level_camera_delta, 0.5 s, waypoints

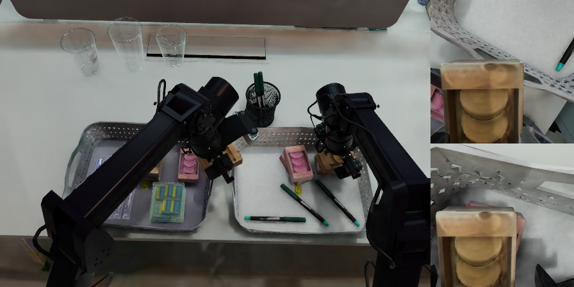R 312 820 418, 26 96 5, 28 -3 -96, 72. L 11 722 363, 22 97 10, 45 -1 -89, 51. Camera 870, 1 87 49, 100 -1 0

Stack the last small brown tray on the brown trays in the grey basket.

R500504501501500500494 L383501540501417502494
